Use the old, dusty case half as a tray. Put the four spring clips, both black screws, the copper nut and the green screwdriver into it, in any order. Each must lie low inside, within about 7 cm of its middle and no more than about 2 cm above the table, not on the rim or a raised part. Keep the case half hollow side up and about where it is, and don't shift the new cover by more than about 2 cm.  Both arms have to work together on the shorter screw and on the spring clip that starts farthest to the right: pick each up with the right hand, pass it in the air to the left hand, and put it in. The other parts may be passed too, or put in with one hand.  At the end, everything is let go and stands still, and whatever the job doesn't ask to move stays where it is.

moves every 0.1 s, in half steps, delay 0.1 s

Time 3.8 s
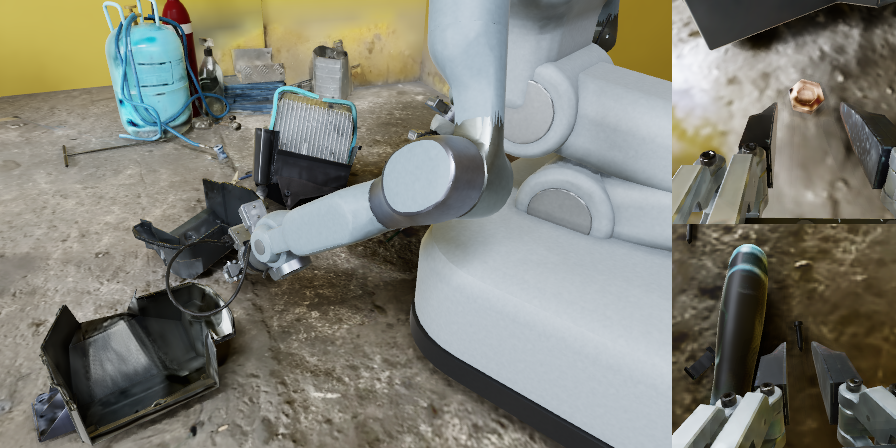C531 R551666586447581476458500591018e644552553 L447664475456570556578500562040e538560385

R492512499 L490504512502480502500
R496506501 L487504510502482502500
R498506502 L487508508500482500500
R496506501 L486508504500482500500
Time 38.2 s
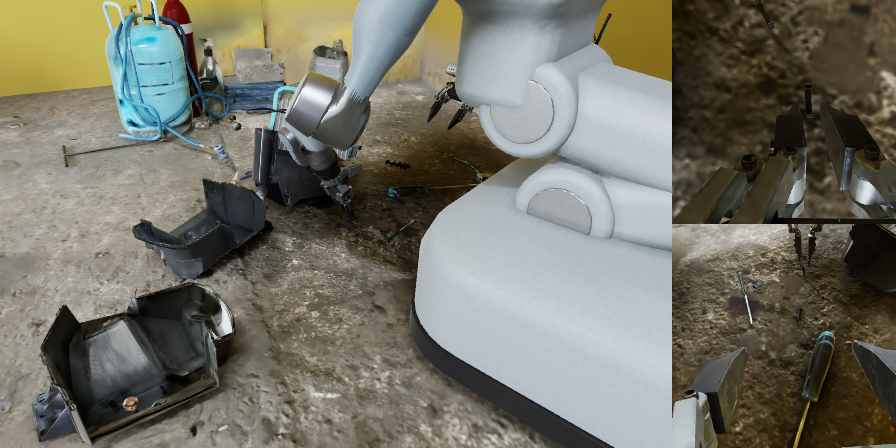C531 R567617576442568455438499578070e670512567 L512666542534590525559500419014e501561442

L500512500
L500510502
L505510505
L505506503500500500486
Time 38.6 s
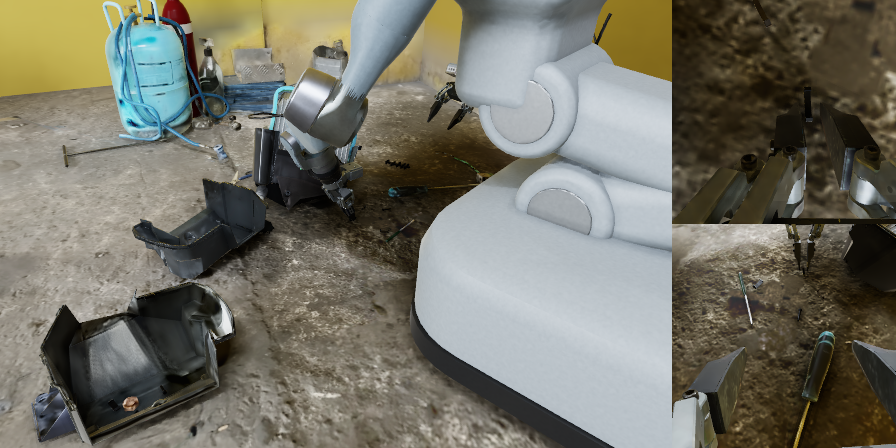C531 R567617576442568455438499578070e670512567 L512668542534591525559500419014e500560443

L502502502500500500486
L500502500500500500493
hold
hold
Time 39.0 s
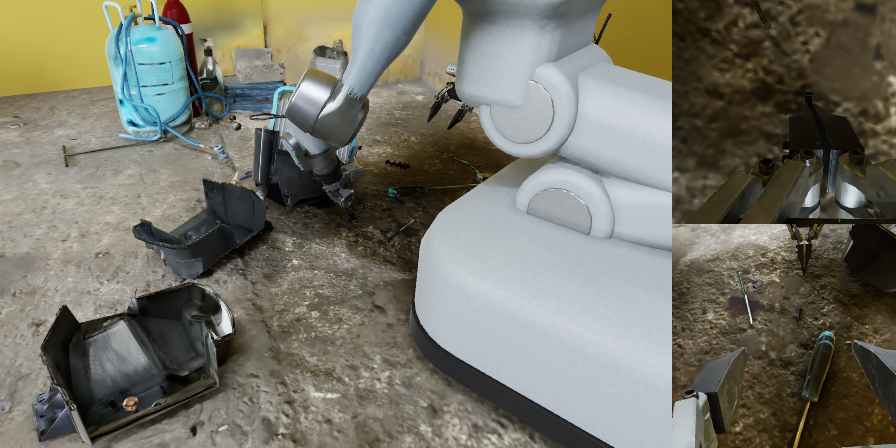C531 R567617576442568455438499578070e670512567 L512668542534591525559500419003e500560443

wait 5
L497484496
L493466495
L484424488
L477390483
L462384466506488501498
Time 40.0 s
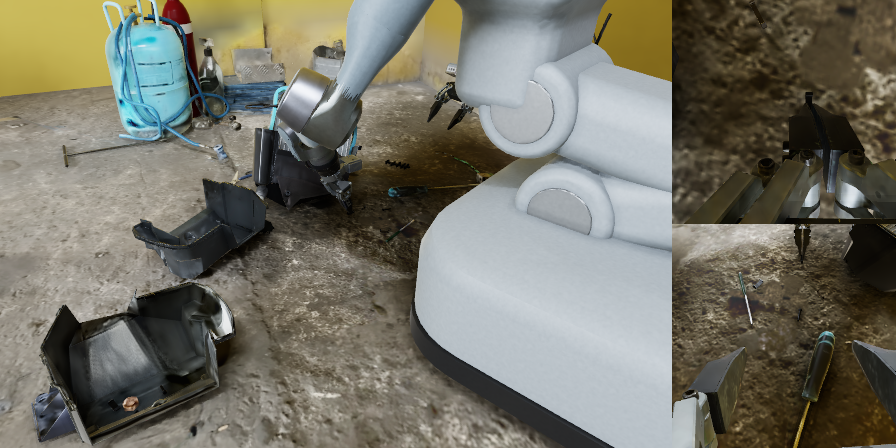C531 R567617576442568455438499578070e670512567 L510659539534591523559498419003e497559437

L456392450510478500498
L449424419512460498498
L445446410516446497498
L444468387516442497498
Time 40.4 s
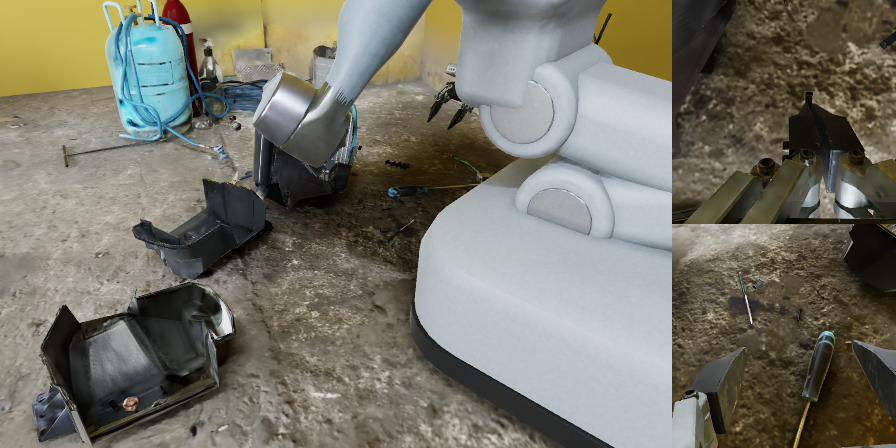C531 R567617576442568455438499578070e670512567 L499642527527589537576503435003e494556413

L441474384516442497498
L436476381514440498498
L436476381514440498498
L436478379514440498498
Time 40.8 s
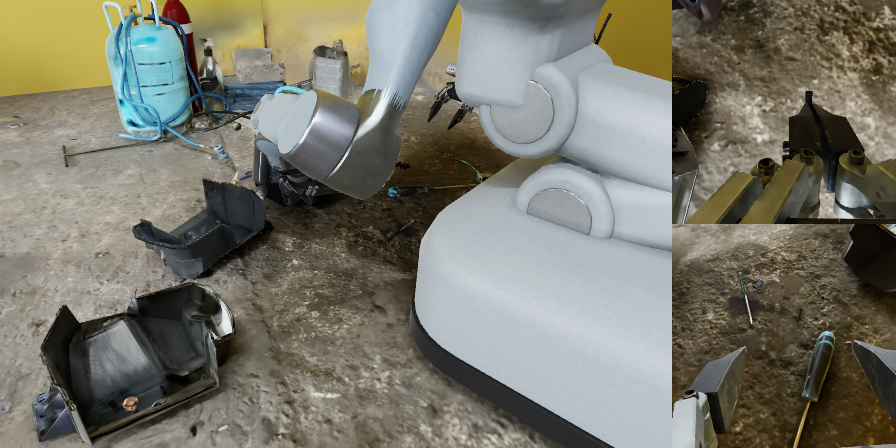C531 R567617576442568455438499578070e670512567 L486637505509583554596507474003e508550382

L434478377514440498498
L431478375514440498498
L430478376514440498498
L431480375514440498498
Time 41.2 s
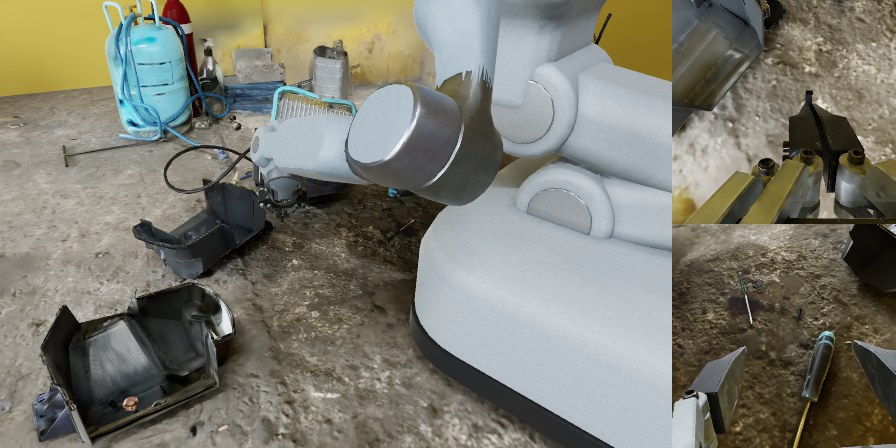C531 R567617576442568455438499578070e670512567 L473633484488578562599506512003e526543365

L430480376514440498498
L430480376510448498498
L426478376508454499498
L423476375500474498498
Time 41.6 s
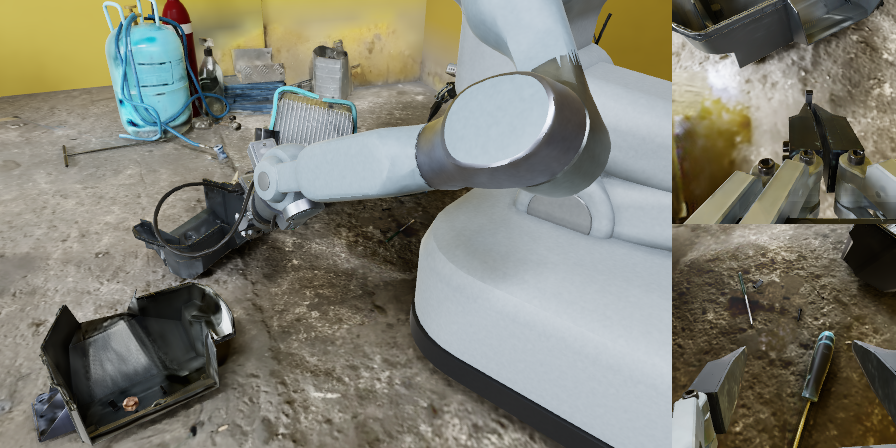C531 R567617576442568455438499578070e670512567 L458629458463572558584500554003e548538359

L427480370493490495498e474454464
L418478367489496496498e453448461
L422480369489498496498
L424482368491496495498
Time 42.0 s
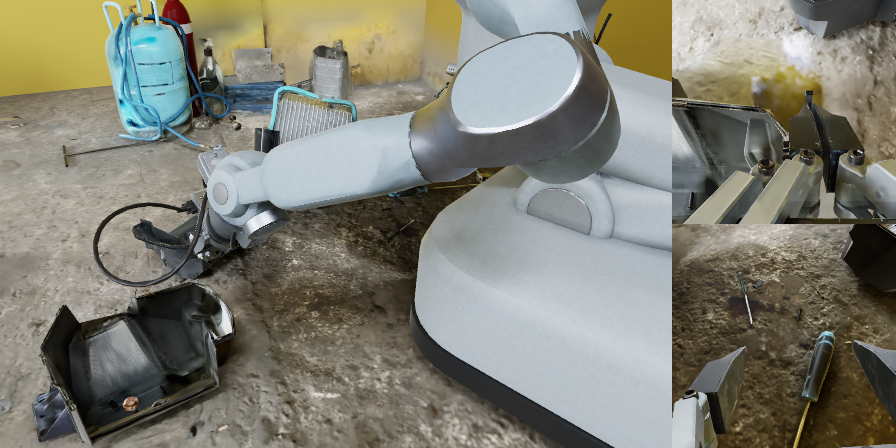C531 R567617576442568455438499578070e670512567 L444625433461575553580499560003e545530354

L422482367491496495498
L428510376489496494498
L431534383487498494498
L455582420486502490498
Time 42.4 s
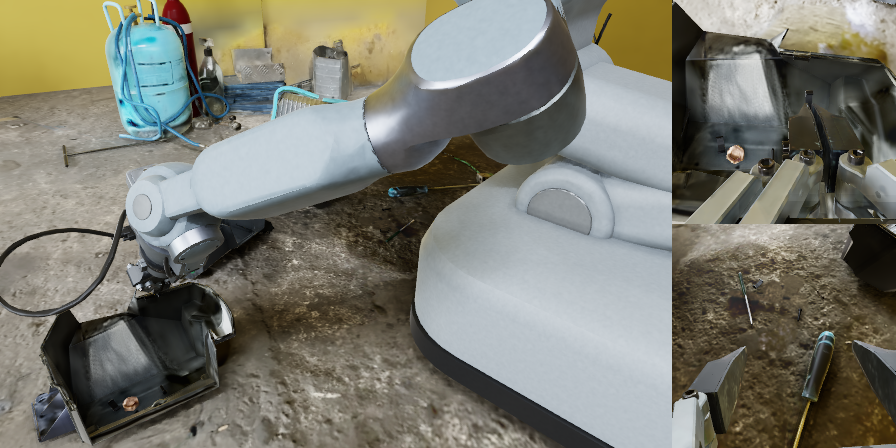C531 R567617576442568455438499578070e670512567 L431623412463579548579499561003e537524351

L471618448484506488498
L493636479486508488498
L496634490486506490498
L500614500491504491498
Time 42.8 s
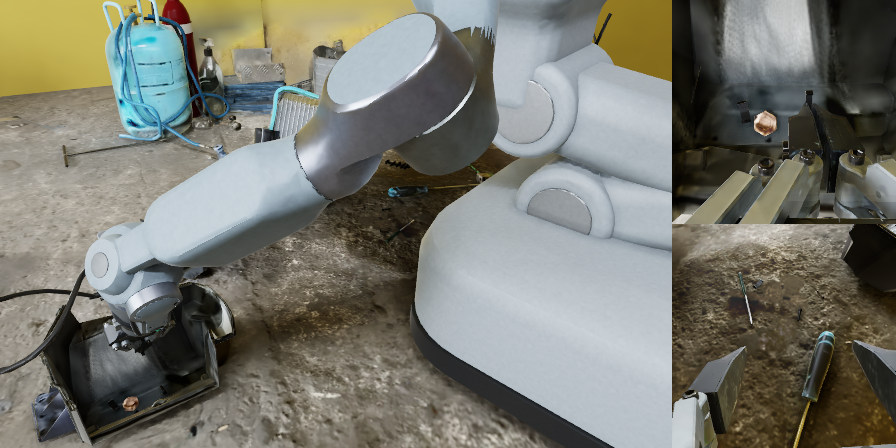C531 R567617576442568455438499578070e670512567 L425647400471587540582500558003e521530357

L498592502493504495498
L498560500495502497498
L498538500
L496516501
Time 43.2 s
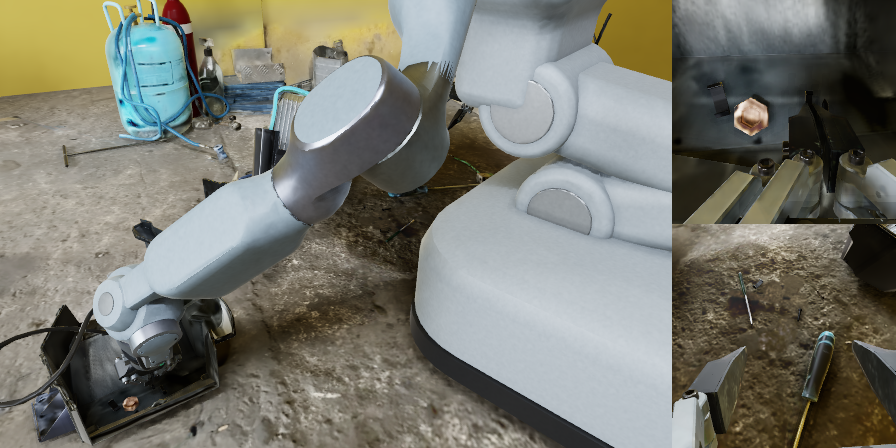C531 R567617576442568455438499578070e670512567 L425663400475590537583500556003e514539366

L498506502
L500500502500502498514
L500498502500502500512
L498498500500500500509
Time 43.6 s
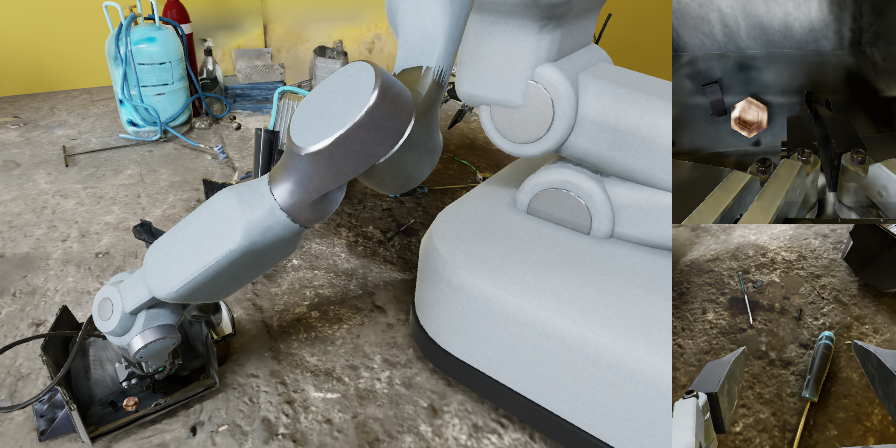C531 R567617576442568455438499578070e670512567 L425665400476590537583500555008e513540367

L496498501
L496496503
hold
hold
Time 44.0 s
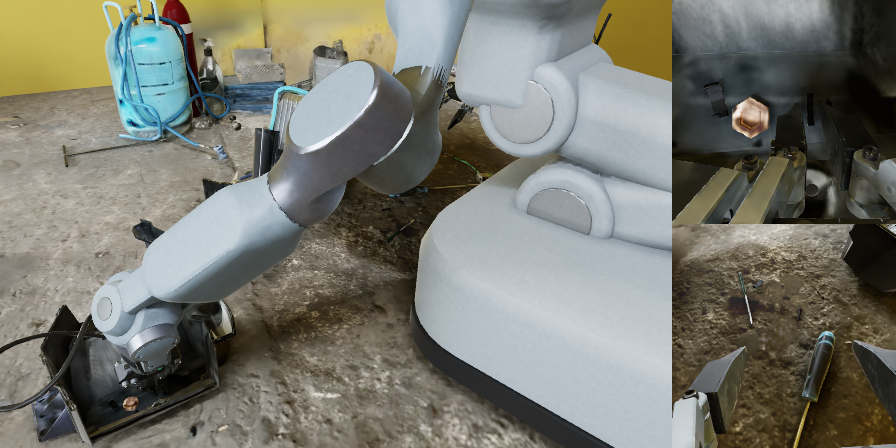C531 R567617576442568455438499578070e670512567 L425665400476590536583500555014e513540367

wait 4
L500482500
L500466500503498504500
L498422500507496507506
L504390499509494507506
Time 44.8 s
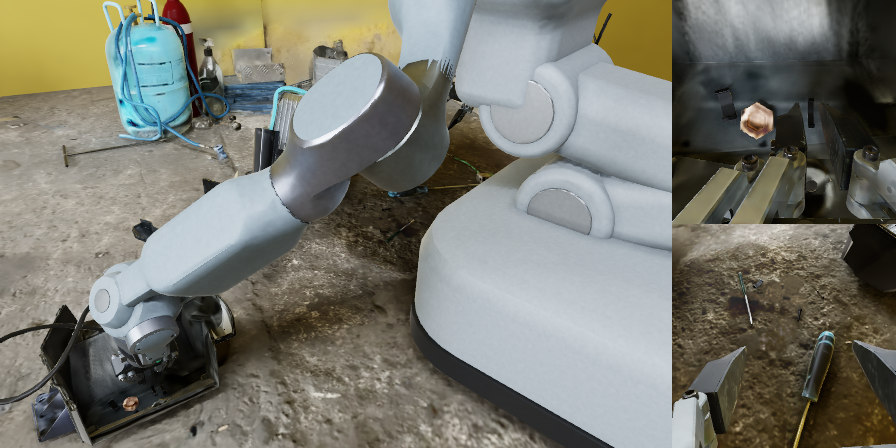C531 R567617576442568455438499578070e670512567 L425659400474589538582500557014e515536363

L501364504512496510505
L506358511514496512500
L527376528516502512500
L544394550518508511500
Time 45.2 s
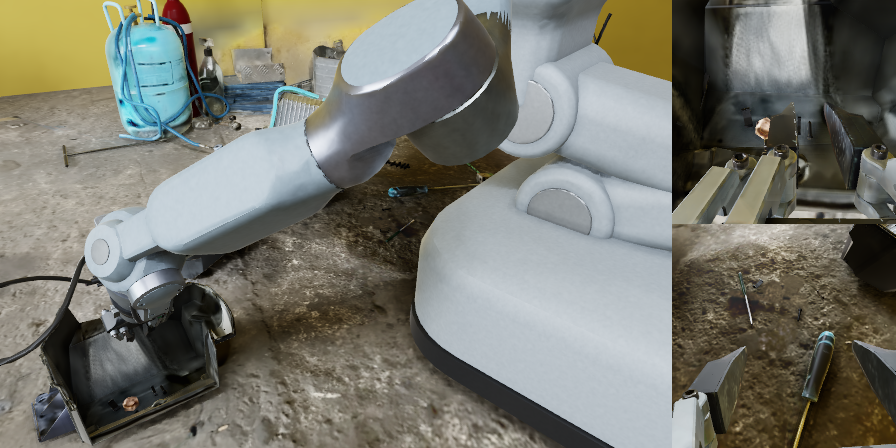C531 R567617576442568455438499578070e670512567 L425634402467583544580500560020e525525353

L573440577522528509500
L588472595524546508500
L599504600521548507500
L603520601521544505500
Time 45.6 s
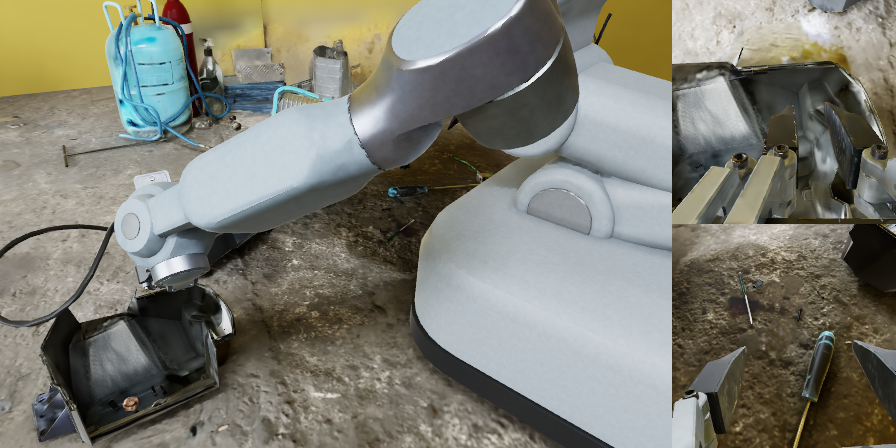C531 R567617576442568455438499578070e670512567 L439622418474573564592498540020e533521349

L602522607523544504500
L598522604521544507500
L597524602517540505500
L600522606513538504500
